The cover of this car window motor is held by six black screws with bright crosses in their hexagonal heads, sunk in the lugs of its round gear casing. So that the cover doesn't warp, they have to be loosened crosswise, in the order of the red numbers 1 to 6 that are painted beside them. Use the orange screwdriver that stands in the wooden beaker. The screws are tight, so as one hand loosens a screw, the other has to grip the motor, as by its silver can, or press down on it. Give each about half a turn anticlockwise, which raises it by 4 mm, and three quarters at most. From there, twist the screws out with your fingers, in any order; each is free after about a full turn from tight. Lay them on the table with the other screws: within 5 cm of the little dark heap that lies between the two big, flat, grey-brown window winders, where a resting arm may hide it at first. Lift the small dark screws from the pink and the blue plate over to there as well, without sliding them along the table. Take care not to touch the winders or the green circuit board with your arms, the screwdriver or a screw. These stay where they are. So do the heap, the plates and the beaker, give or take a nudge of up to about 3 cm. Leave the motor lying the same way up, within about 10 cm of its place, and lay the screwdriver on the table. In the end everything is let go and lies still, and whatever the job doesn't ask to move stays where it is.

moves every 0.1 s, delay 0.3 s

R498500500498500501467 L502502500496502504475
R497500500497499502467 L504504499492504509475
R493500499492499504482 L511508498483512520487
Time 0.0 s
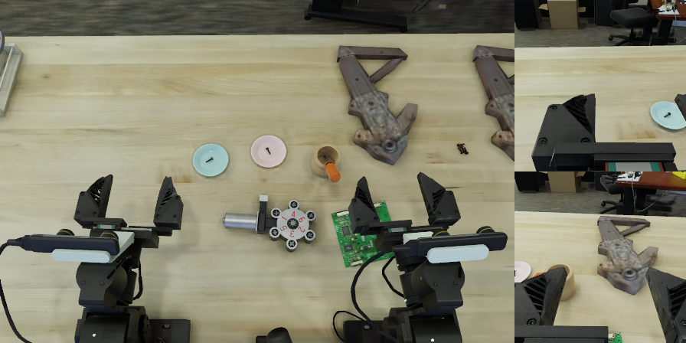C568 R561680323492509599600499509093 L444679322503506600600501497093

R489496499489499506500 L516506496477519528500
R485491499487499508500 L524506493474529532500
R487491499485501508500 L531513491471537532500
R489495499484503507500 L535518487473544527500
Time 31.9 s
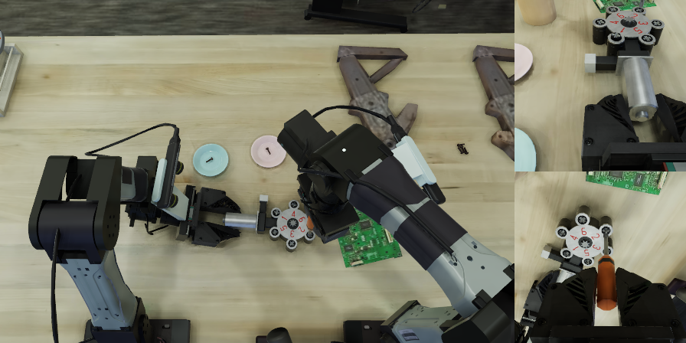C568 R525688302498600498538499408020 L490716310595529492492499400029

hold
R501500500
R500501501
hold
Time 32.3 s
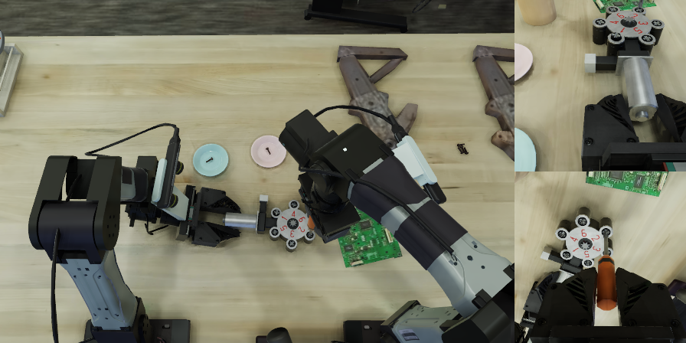C568 R526689303498600498538499408020 L490716310595529492492499400029

hold
hold
hold
hold
hold
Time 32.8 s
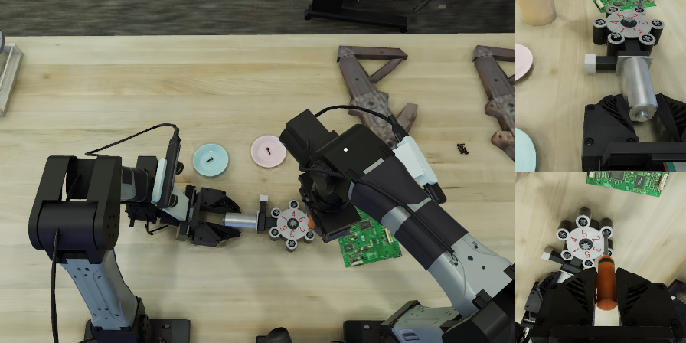C568 R526689303498600499538500408020 L490716310595529492492499400029

hold
R500501499
hold
R501501499
R500501500
hold
R500501500
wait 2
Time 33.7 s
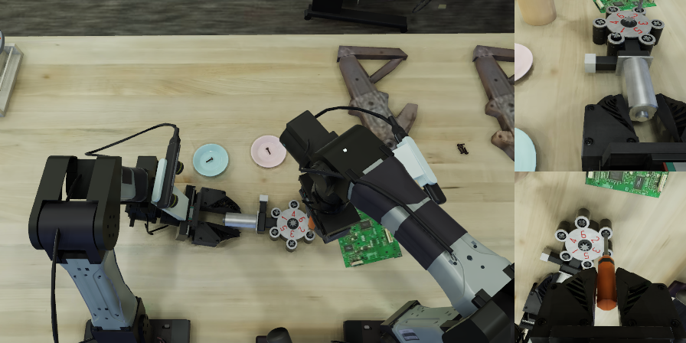C568 R526689303498600498539499408020 L490716310595529492492499400029

R500500499
R500500499
R501501499
hold
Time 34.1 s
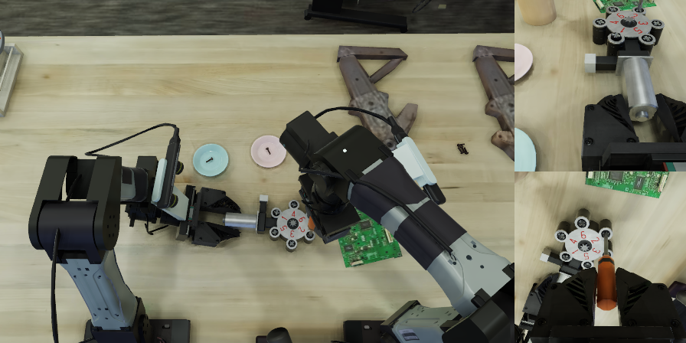C568 R526690303498600498539499408020 L490716310595529492492499400029

R500501500
hold
R500502500
hold
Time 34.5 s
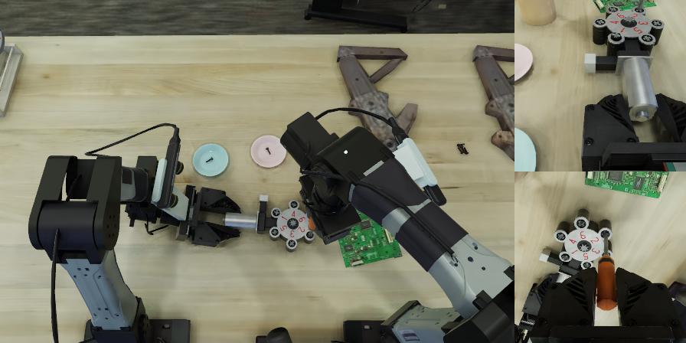C568 R526690302498600499539500408020 L490716310595529492492499400029

hold
hold
hold
hold
hold
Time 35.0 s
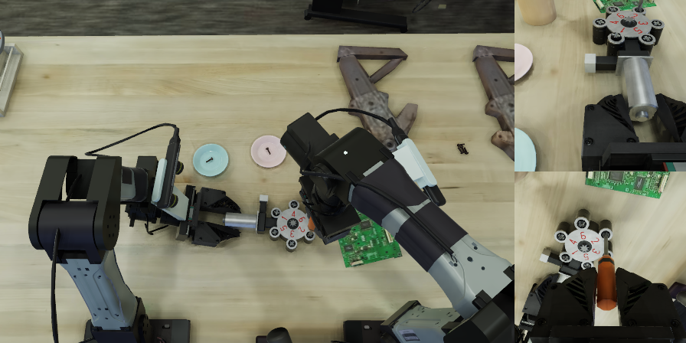C568 R526690302498600499539500408020 L490716310595529492492499400029

R500501500
R500501500500499500490
R500502500500497500490
R500501500500484499490
R500501500500472499490
R500500500500452499490
R500500501500438499490
R500500501500427499490
R500500502500420498490
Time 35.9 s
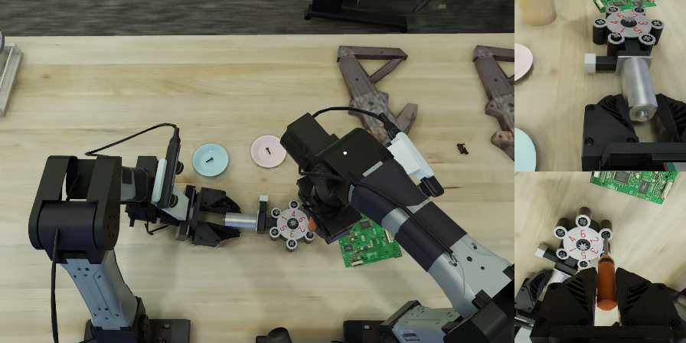C568 R526691302497600499552500415020 L490716310595529492492499400029

R500500502500417498490
R501500503500415498490
R500500503501414498490
R500499503501413498490
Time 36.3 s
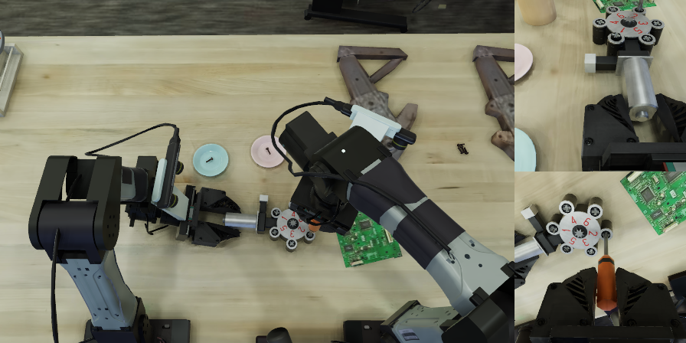C568 R526690302497600498593502463020 L490716310595529492492499400029

R499500503501414498490
R498499503501415498490
R498499503501415498490
R498498503500415498490
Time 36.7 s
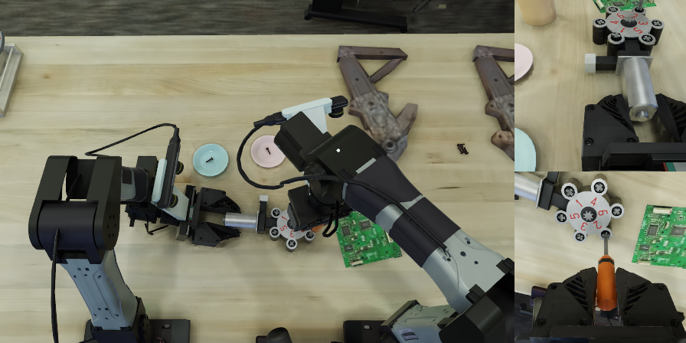C568 R526690302499600498591502541020 L490716310595529492492499400029

R498498503500415498490
R498498503500416498490
R498498502500420499490
R498498501500424499490
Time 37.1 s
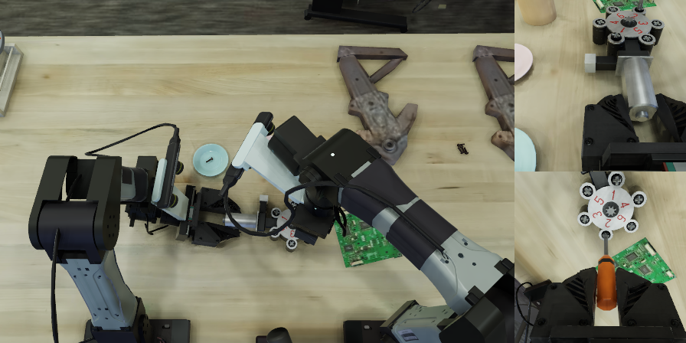C568 R526690302500600499534501594020 L490716310595529492492499400029

R498498501500438499490
R498498500501450499490
R499498500501467500490
R499498500501479500490
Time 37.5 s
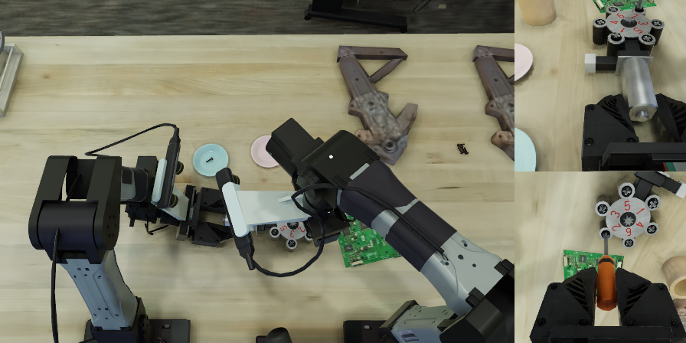C568 R526690302501600499461501592020 L490716310595529492492499400029

R499493501501489500490
R499488501501494499490
R499484500501497499490
R499480500
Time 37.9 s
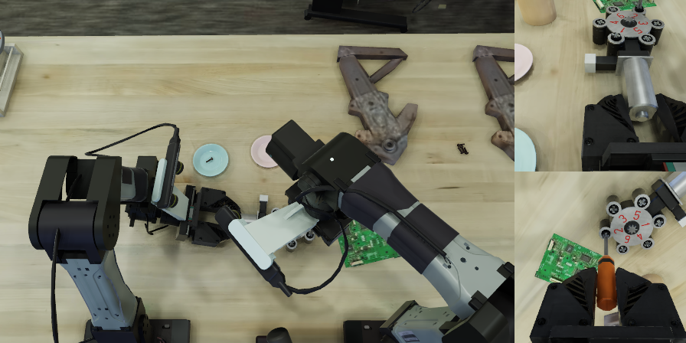C568 R526690302501600500433501575020 L490716310595529492492499400029

R497485498500507499490
R494490495499516499490
R488495493498536500490
R483498492498553500490
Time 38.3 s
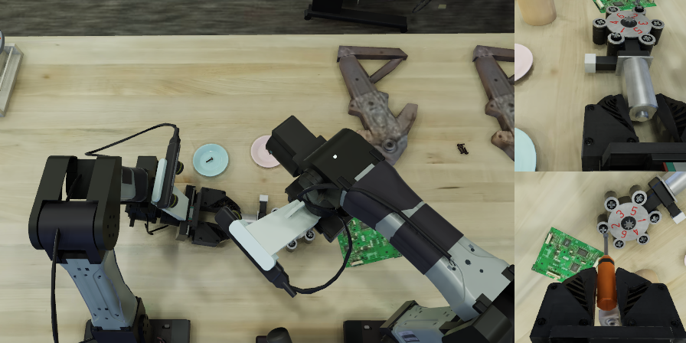C568 R526686303501600502432499573020 L490716310595529492492499400029

R479499493498568500490
R478500492498576500490
R480499493498581500490
R483499493499584501490
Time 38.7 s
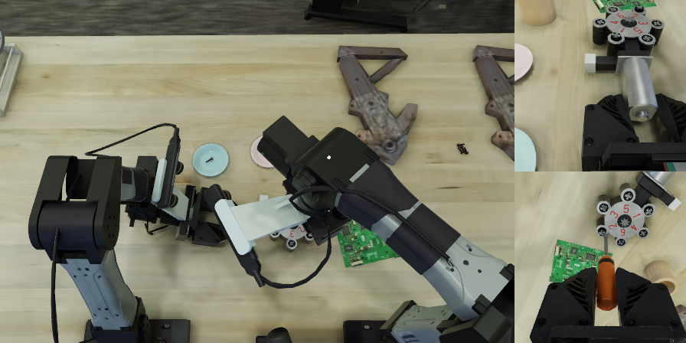C568 R523684302502600502458499591020 L490716310595529492492499400029

R488500494499585501490
R491502495499585501490
R492504497498585501490
R492507498498585501490
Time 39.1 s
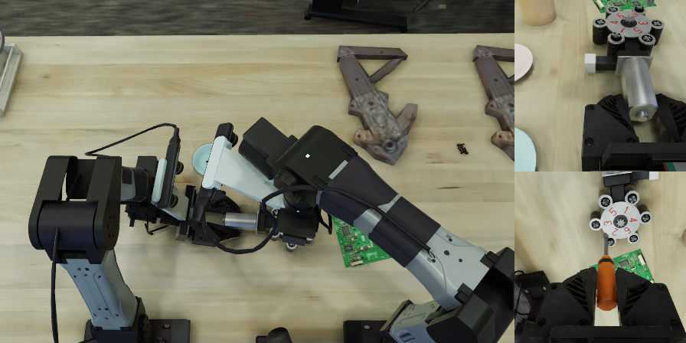C568 R518684301502600501530498595020 L490716310595529492492499400029

R493509498498585501490
R494511498498585501490
R495510498499583501490
R494507500500580502490
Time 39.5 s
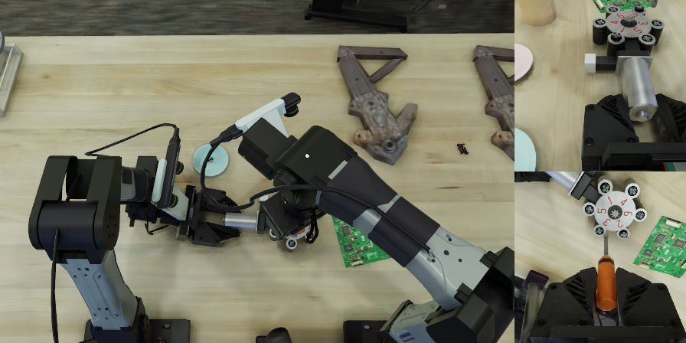C568 R517685300502600500589499546020 L490716310595529492492499400029

R493503501501569502490
R494500501502558503490
R494499501502540503490
R495499501501527502490
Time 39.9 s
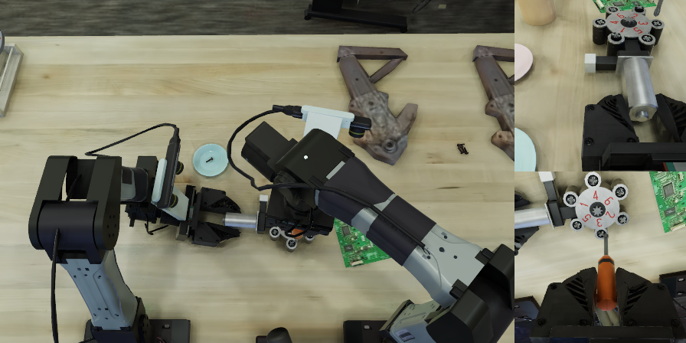C568 R518688299502600497596497471020 L490716310595529492492499400029

R495499501501516502490
R495499501500509502490
R496499501500505502490
R496499500500503502490
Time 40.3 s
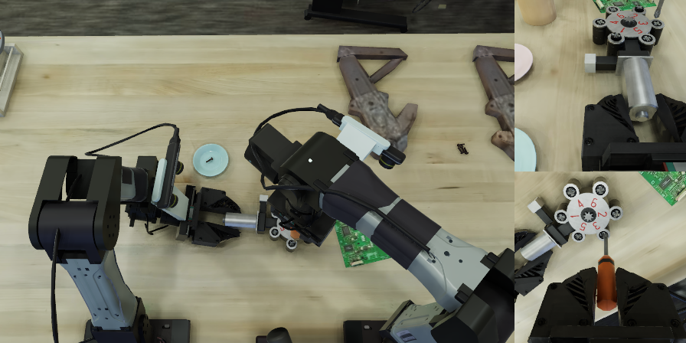C568 R517688299501600498578498437020 L490716310595529492492499400029

R497499500500503501490
R497499501
R498499501
hold
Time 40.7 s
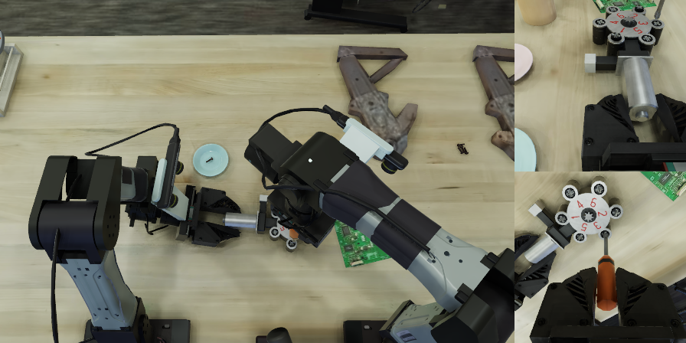C568 R517688299500600498575499434020 L490716310595529492492499400029

hold
hold
hold
hold
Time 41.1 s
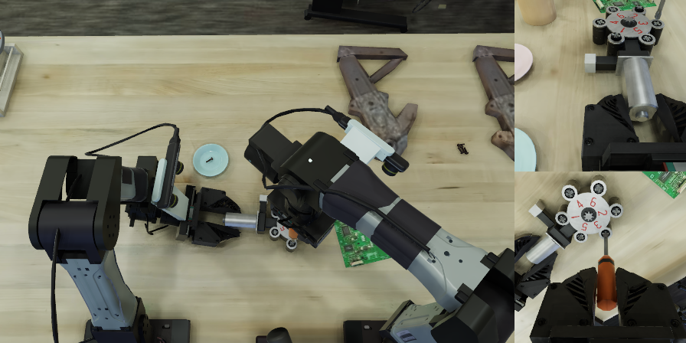C568 R517688299500600498573499432020 L490716310595529492492499400029

hold
R499500501
hold
R499501500
R499502500
hold
R500502500
R501503499
R501503499
R501503498
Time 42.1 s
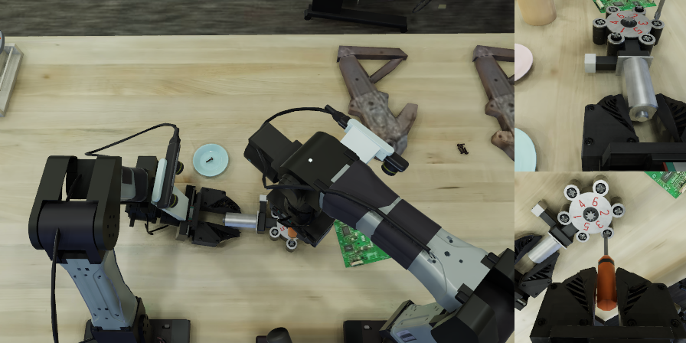C568 R516688299499600499573500432020 L490716310595529492492499400029

R501503498
R502504498
R502504498
R502503498
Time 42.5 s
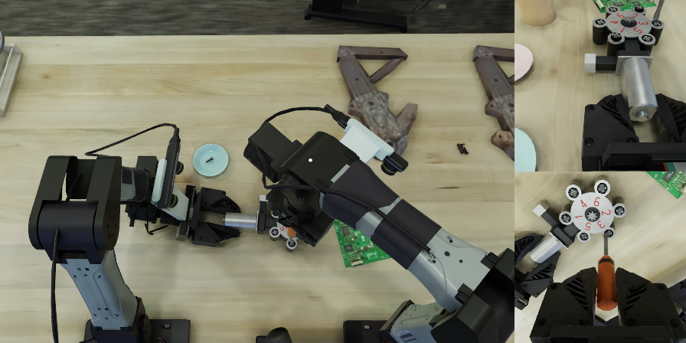C568 R516688299499600499573500432020 L490716310595529492492499400029

hold
hold
hold
hold
hold
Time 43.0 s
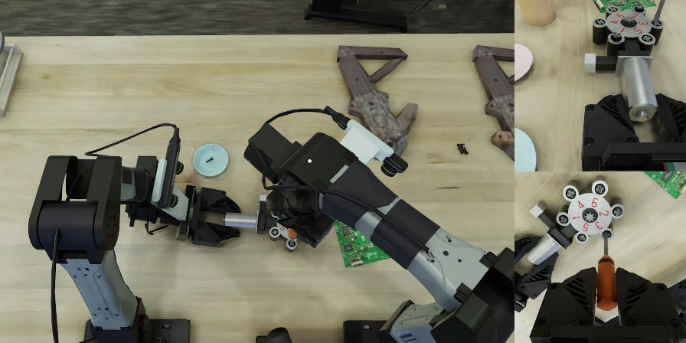C568 R516689299500600498573499432020 L490716310595529492492499400029

R500500499
hold
hold
R499499499
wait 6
R500500500
hold
R500501500
hold
R500501499
R500501500
hold
R500501500
hold
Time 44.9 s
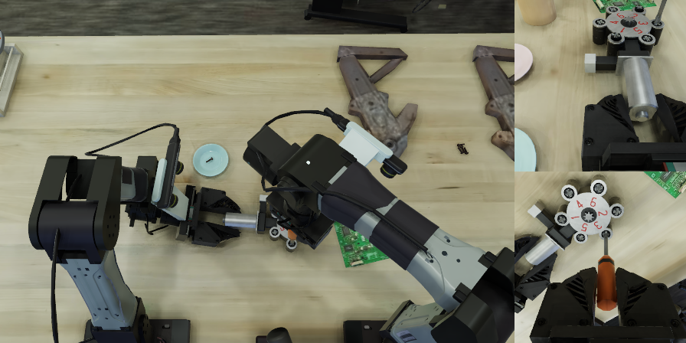C568 R516690298500600498573499432020 L490716310595529492492499400029

hold
R500500500
hold
hold
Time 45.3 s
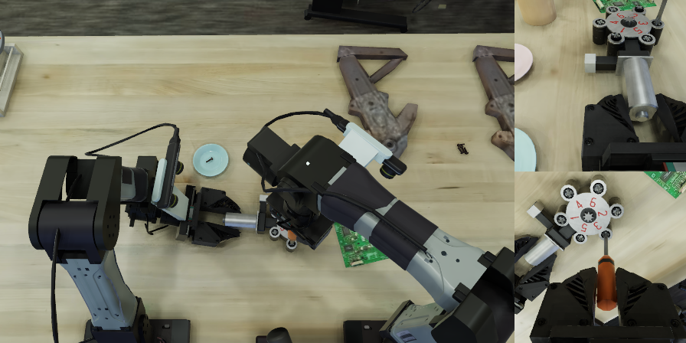C568 R516690298500600498573499432020 L490716310595529492492499400029

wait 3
R500501500
hold
R500502500
R500502500
hold
hold
R499500501500493501490
R500500500500486500490
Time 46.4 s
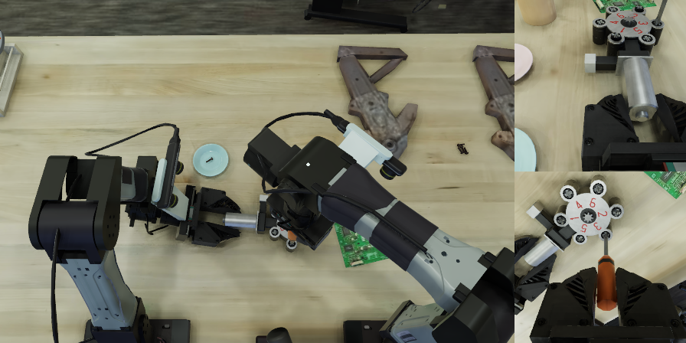C568 R516691298500600498573499432020 L490716310595529492492499400029

R500500500500468500490
R500500501500452500490
R499500501499436500490
R499500501499426500490
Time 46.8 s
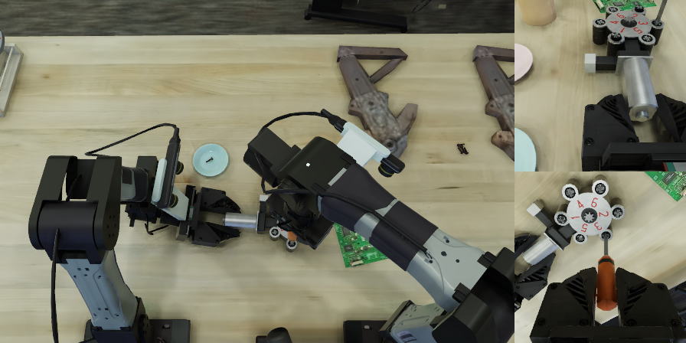C568 R516691298500600498577499437020 L490716310595529492492499400029

R499499502499419499490
R498499502499415498490
R498499502499413498490
R498499502499413498490
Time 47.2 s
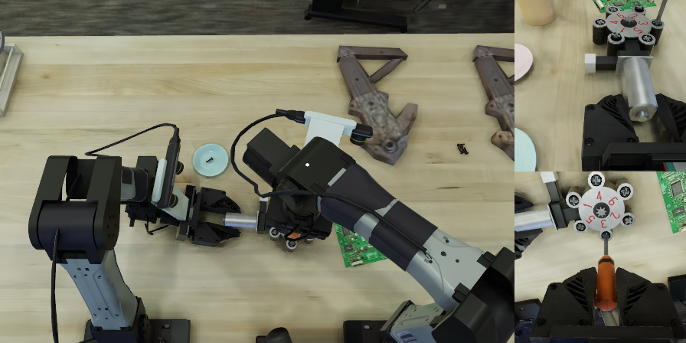C568 R516691298499600498599500485020 L490716310595529492492499400029

R498499502498413499490
R497500503498414498490
R497500503498414498490
R497499502498414498490
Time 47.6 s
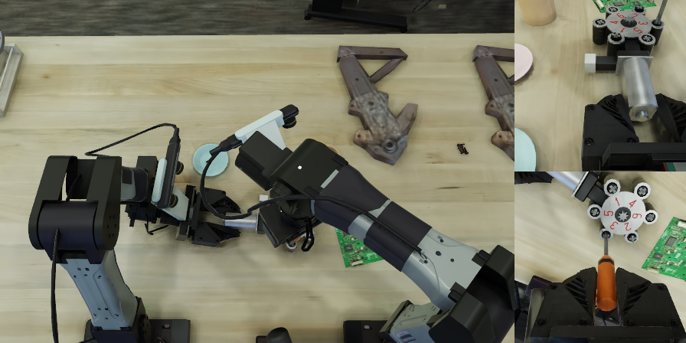C568 R516690298501600499579499561020 L490716310595529492492499400029

R497499502498415498490
R498499502498415499490
R498499502498416499490
R499499501499417500490
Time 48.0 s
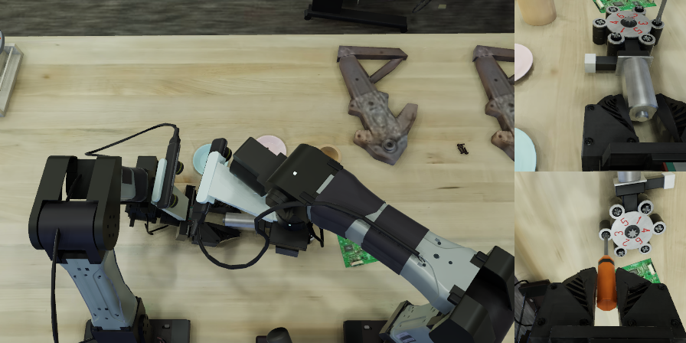C568 R516690298503600501511499599020 L490716310595529492492499400029

R499499501499426500490
R499499500499435500490
R498499501499452500490
R499500500499466500490
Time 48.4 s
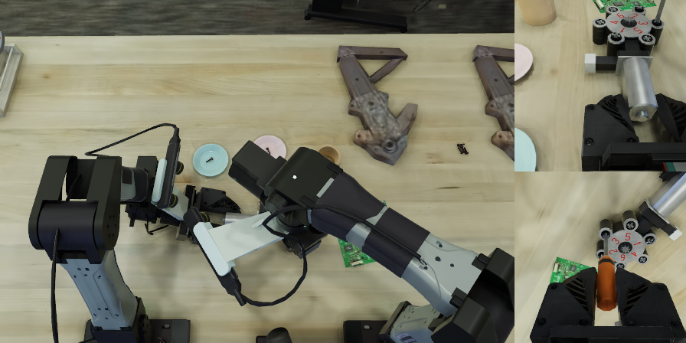C568 R516690298503600502438501578020 L490716310595529492492499400029

R499498500500479500490
R499497500500487501490
R499490500500493500490
R499484500499495500490
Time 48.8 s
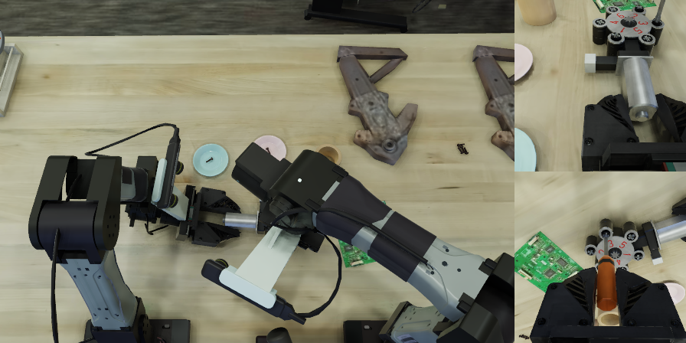C568 R516690298502600502410501543020 L490716310595529492492499400029

R499483502499500500490
R500485504499503500490
R503494512498519499490
R505498520497534498490
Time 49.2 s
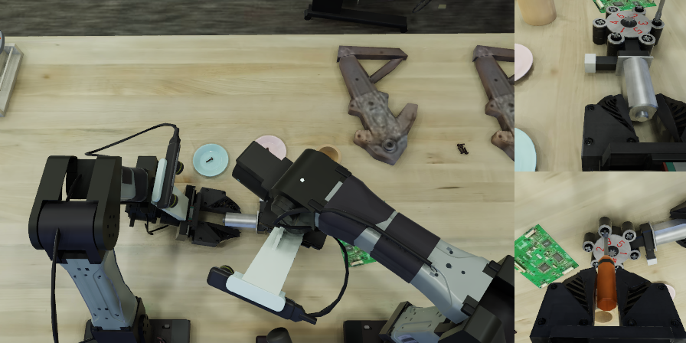C568 R516687298501600504407500538020 L490716310595529492492499400029

R504501534496553498490
R504502542496566499490
R504503541497574499490
R504503535497578500490
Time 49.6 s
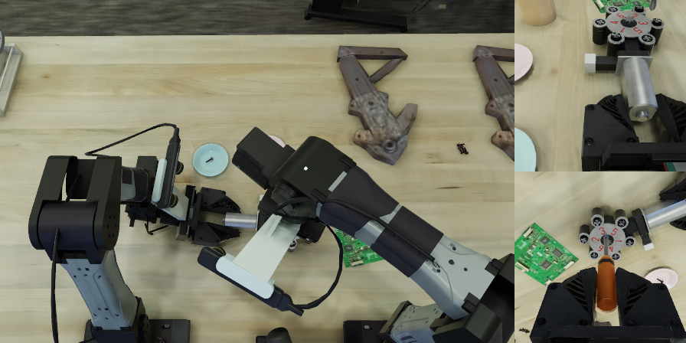C568 R515684303500600505416498554020 L490716310595529492492499400029

R504502522496579500490
R504503514496581500490
R503505505496582500490
R502508500496582500490
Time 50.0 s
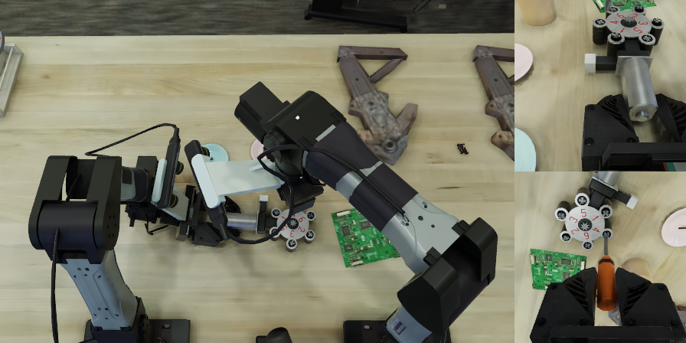C568 R515684317502600504470497595020 L490716310595529492492499400029

R500510498496583501490
R500511498496584501490
R499512499496584502490
R499514498496584502490
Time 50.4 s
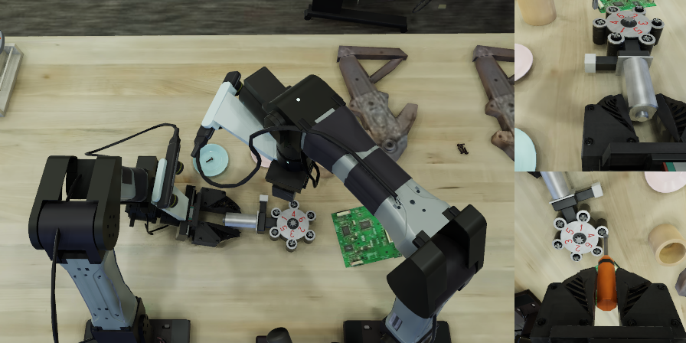C568 R517684320503600502546497589020 L490716310595529492492499400029

R499513499496576502490
R498509500498569502490
R497505502499553502490
R498503502500540502490
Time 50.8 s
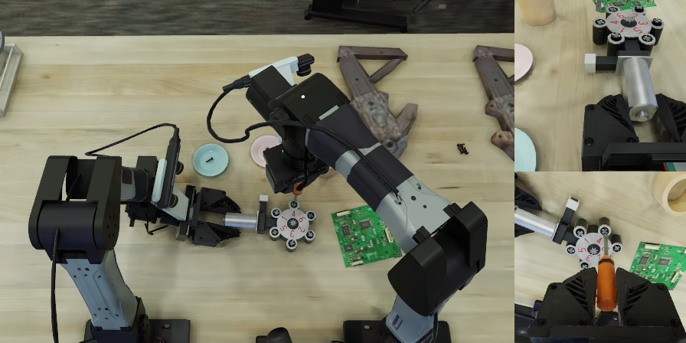C568 R518686319502600499595498530020 L490716310595529492492499400029

R498501503500525502490
R499500503500515502490
R499498502500508502490
R499498502500504502490
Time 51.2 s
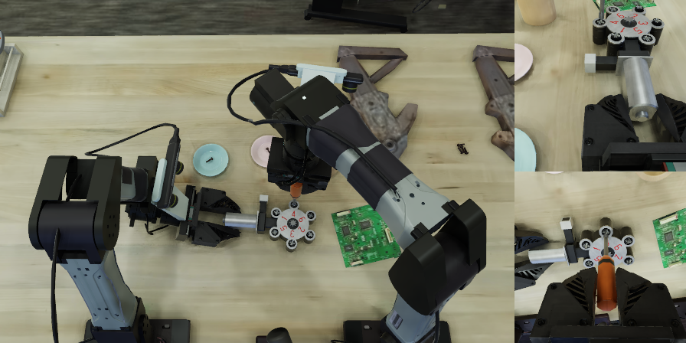C568 R517689319501600497598498481020 L490716310595529492492499400029

R499498502500503502490
R500498502500502502490
R500498502
R499498502
